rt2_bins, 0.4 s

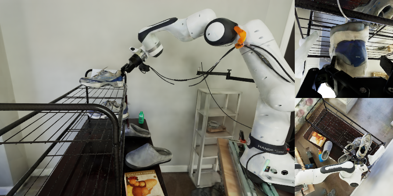R 787 -130 391, 51 54 -67, -71 71 3, 88. Camera 288 682 510, 33 -90 -27, -93 -36 5

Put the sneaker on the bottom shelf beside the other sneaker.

0 132 132 122 128 128 128 0
